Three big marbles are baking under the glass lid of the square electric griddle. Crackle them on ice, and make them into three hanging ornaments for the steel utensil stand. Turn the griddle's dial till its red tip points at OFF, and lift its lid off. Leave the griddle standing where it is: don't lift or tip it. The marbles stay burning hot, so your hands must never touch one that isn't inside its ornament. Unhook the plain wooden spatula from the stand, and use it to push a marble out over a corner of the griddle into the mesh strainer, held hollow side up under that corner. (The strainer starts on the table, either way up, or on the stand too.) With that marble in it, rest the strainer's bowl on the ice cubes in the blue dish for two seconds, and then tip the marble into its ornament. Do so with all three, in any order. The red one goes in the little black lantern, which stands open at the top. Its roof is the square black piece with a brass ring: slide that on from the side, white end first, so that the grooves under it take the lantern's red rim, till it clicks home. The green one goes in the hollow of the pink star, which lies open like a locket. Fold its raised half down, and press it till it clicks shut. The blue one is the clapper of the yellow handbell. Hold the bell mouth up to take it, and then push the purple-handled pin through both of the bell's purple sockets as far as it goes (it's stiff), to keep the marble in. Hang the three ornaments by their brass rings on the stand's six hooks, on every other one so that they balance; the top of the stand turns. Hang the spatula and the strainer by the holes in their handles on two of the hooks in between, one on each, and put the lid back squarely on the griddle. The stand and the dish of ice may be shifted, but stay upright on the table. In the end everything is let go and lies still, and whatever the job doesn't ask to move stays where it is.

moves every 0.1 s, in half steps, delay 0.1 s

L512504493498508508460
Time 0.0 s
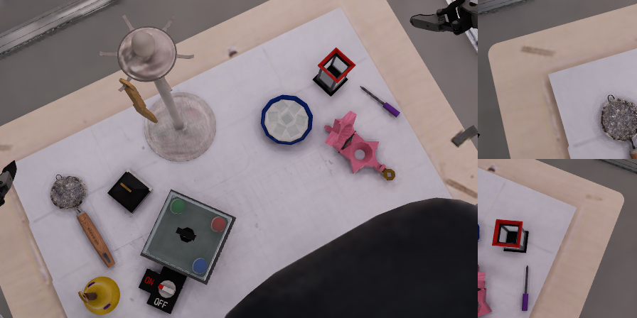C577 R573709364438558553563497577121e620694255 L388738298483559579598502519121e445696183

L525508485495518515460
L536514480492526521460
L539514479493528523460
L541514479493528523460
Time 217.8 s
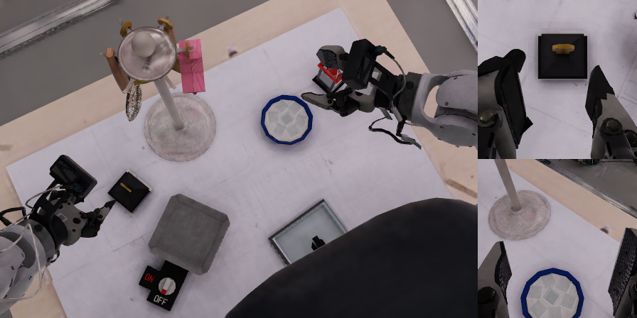C577 R529732337410528534537503593074e626649293 L438759288544570556578499438040e422638231

R532544497497510496500e505522489 L504538495e500536491
R533542500499510497500 L504516500e495516491
R543548507499514497500
R549562503497514496500
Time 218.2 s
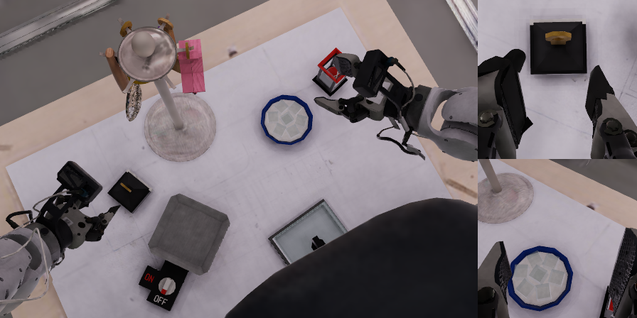C577 R537741338414530542545503589074e626654292 L439763288545571554577499437040e422643230

R529542498497508496500
R531544499497510496500
R538550505499514497500
R547564504498514495500
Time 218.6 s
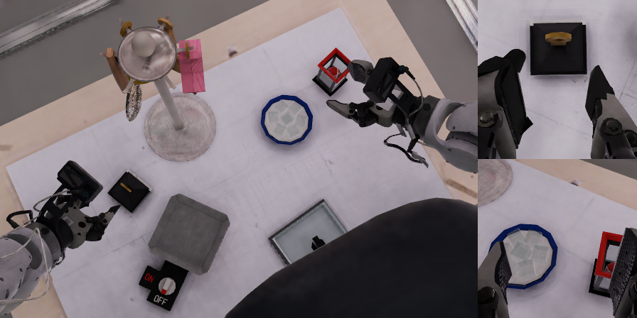C577 R544750339419531549553503585074e624658292 L439763288545571554577499437040e422643230

R527542499497508496500
R525542503500510496500e496530489
R529548509500514496500e491536487
R535556505497514496500
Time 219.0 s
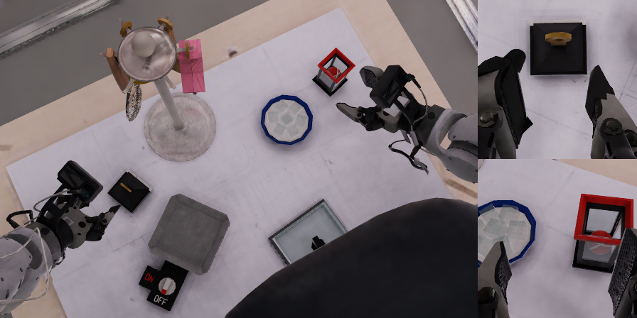C577 R551760341424534556560502580074e622664291 L439763288545571554577499437040e422644230

R526546501499510497500
R513538506499510497500
R505532509500510496500
R500524509499508497500
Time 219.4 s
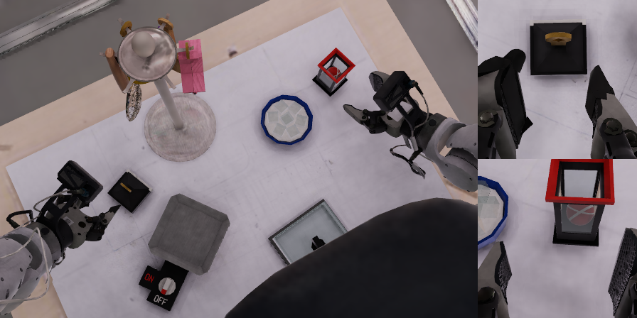C577 R554767343430536561566501575074e619669290 L439763288545571554577499437040e422644230

R499520506499506497500
R500518504
R500516504501504498500
R502516505
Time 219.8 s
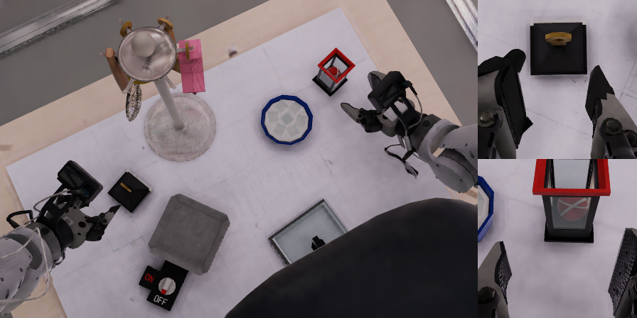C577 R555771344433537564569500573074e617672289 L439763288545571554577499437040e422644230

R500514504498504499500
R500514504498506499500
R499508502
R498504499
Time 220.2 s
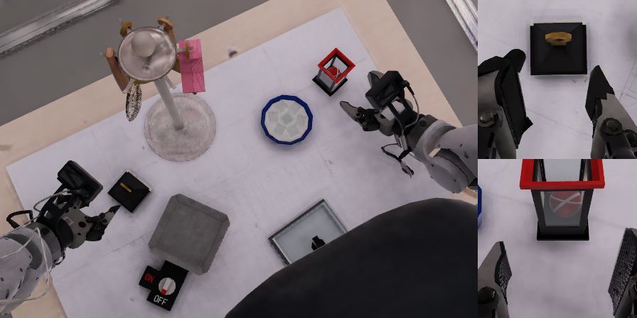C577 R554773345435538566571501570074e615674289 L439763288545571554577499437040e422644230

hold
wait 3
R490506513 L507514508
R477512525 L514528518501498503500
R468512529 L522534519
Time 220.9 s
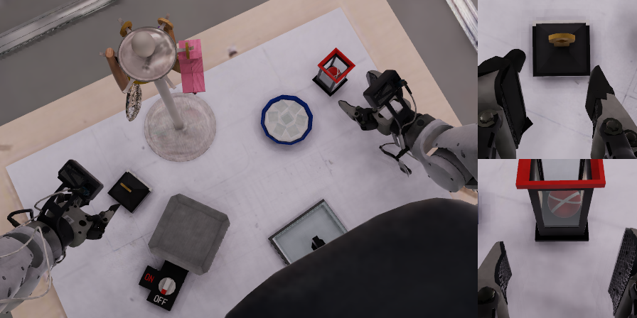C577 R553774348435538566571500570074e613675289 L440766290544571555578500438040e423646231

R471512524 L521530517
R475510519 L516524514
R486506511 L509514509
R489504508 L508510506
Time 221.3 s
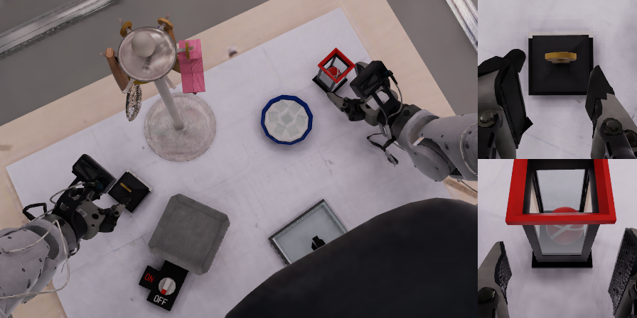C577 R548776352435538566571500570074e608678290 L443771293544571555578500438040e426651232

R491506509 L507512508
R487506509 L512512508
R487506509 L509510509
R489506510 L509510509
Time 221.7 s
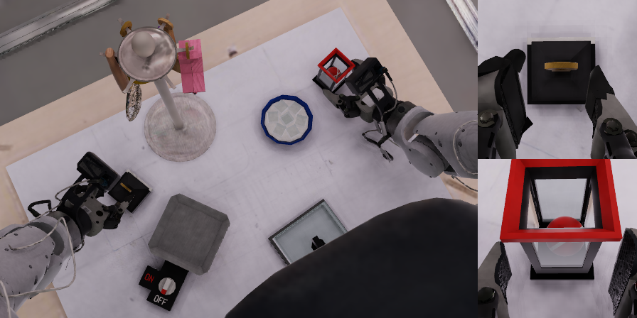C577 R546777354435538566571500570074e606680289 L444773294544571555578500438040e428654232

R489506510 L507512508
R491504505 L507508503
R495502502 L506504501
hold
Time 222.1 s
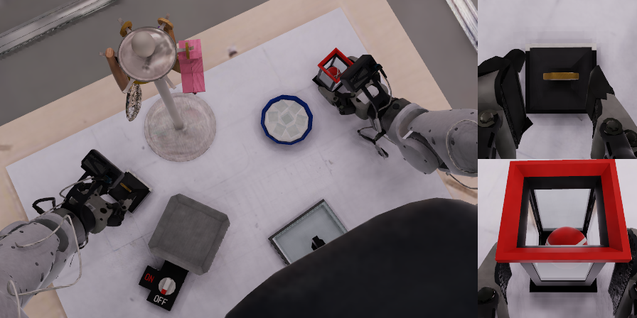C577 R545778355435538566571500570074e604681289 L445774295544571555578500438040e429656232

hold
hold
hold
R501500498501500498460 L500500500500500500470
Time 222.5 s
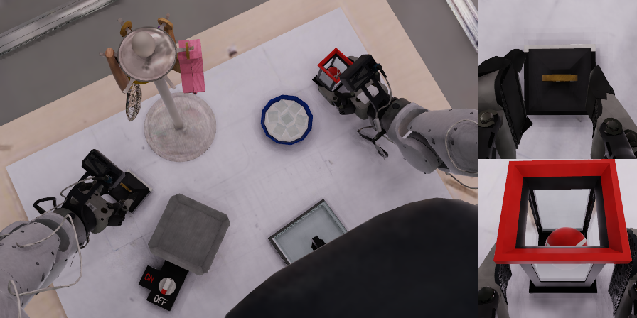C577 R545778356435538566571500570074e603681289 L445774295544571555578500438040e429656233

R500500500501500498460 L500500500500500500470
R498498499500500500470 L500500500500500500481
R500498500500500500487 L500500500500500500488
R500498500500500500487 L500500500500500500488
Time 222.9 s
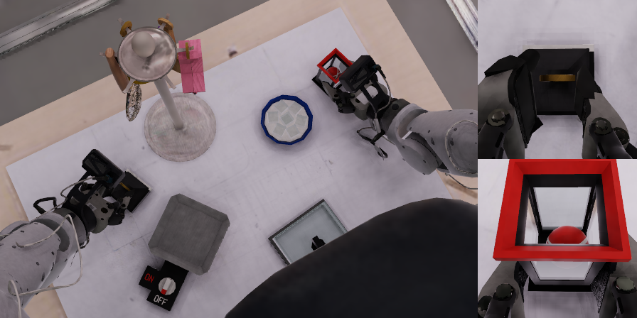C577 R545778355435538566571500570046e604681289 L445774295544571555578500438023e429656233

R502498501500500500487 L500500500500500500488
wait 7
R499478502 L500474500
R500458500 L500448500
R494440495501490503490 L512424508502508496490
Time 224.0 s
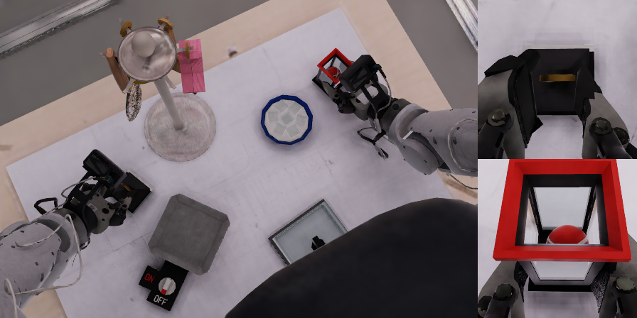C577 R544775355435538566571500570046e607677291 L446770295544571555578500438023e428651233

R487436485499480502490 L528414511502516492490
R479450470499478502490 L541424515502516492490
R471462458499478502490 L545438517502514496490e491454500
R466474446497476501490 L553448514502514496490e494462499
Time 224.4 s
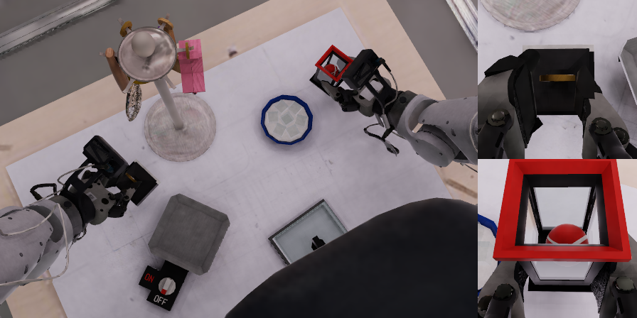C577 R540765348425538555559501581046e613669293 L453756297552569550571497429023e426640235

R480482468499486502490e517490497 L535462514503508495490
R480488466499488502490e514498493 L536466513502510496490
R474494448499484502490 L549462512501512498490
R466494435499478502490 L563454516501514498490
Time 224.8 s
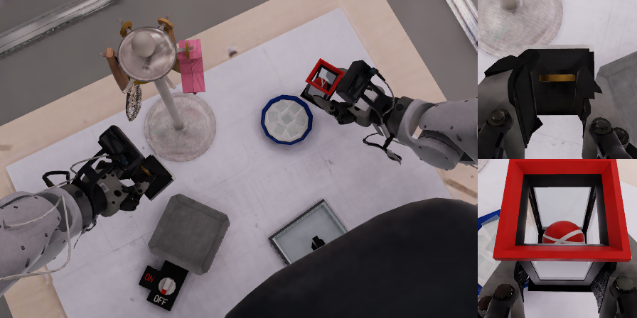C577 R535762339419538545549502587046e615667293 L462749299558567546566496425023e426635236

R478496458499486502490 L541468513503510499490
R479496461499486502490 L543472512503510499490e503486504
R473498445499480502490 L555470510501514498490
R467500434499478502490 L570460515502516496490
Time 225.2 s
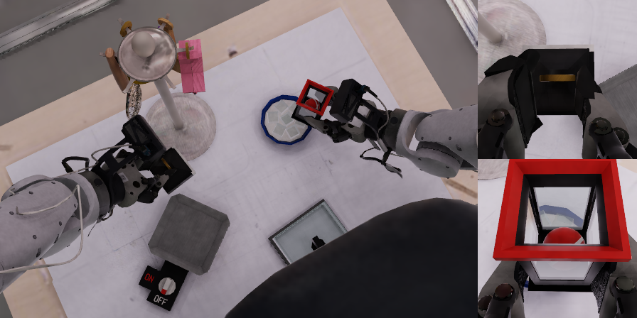C577 R530762329414537534538503593046e615667294 L472743301562567542559495420023e428631238

R476500458499486502490 L542474509503510499490
R476502458500484500490 L548486501502514501490
R471506444502478501490 L561494498501520503490
R465508433499476502490e493516497 L577492497502524501490e523504517
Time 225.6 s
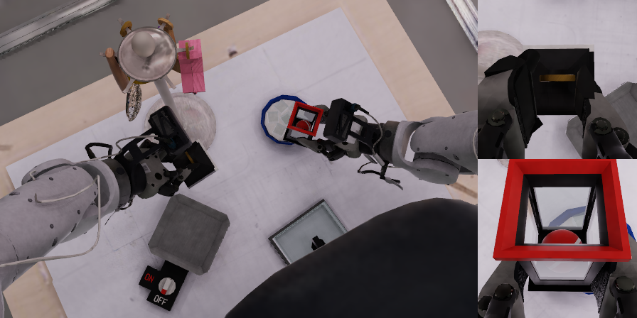C577 R525762319410537522525502597046e614667294 L483740302566567535550496414023e432630241

R470512437499476502490e491518496 L559516488503522504490e518520513
R475514446500476500490 L547540476502522505490
R474516448502476501490 L544556468499522506490
R472520451503472499490 L541556473499522506490
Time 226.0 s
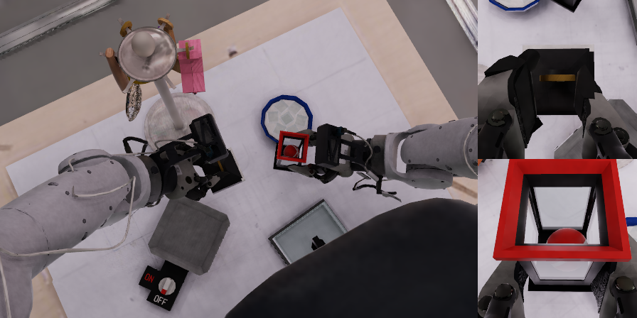C577 R520765307407537506508502600046e611670294 L494746298568569525536499407023e437634244

R474526457503472499490 L538556476499520506490
R479522470503478499490 L531544481499516506490
R482526476503476499490 L516522490498508504490
R485532480501474498490 L502506496e495508496
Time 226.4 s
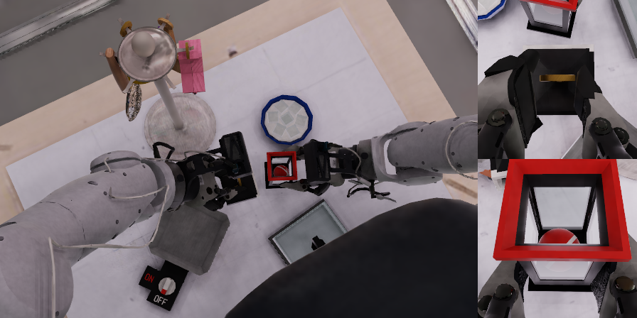C577 R516769300408537490489501599046e604673295 L501754294568571517526499403023e442640247

R486532487501478498490 L496502500e489504495
R489526490503484499490
R494524493503488499490
R498520495501492498490
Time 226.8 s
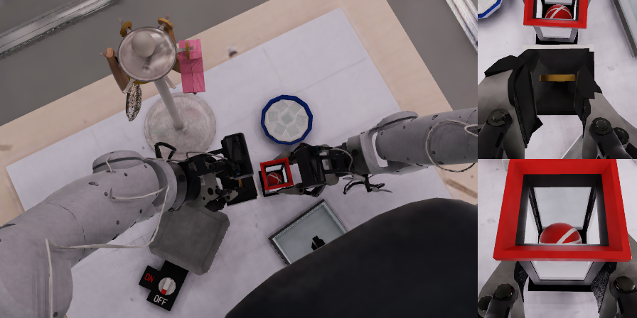C577 R514775299410538479477500597046e597677294 L500755295568571517526499403023e442641246

R497518496500494500490
R497516496
R497518496
R498518495
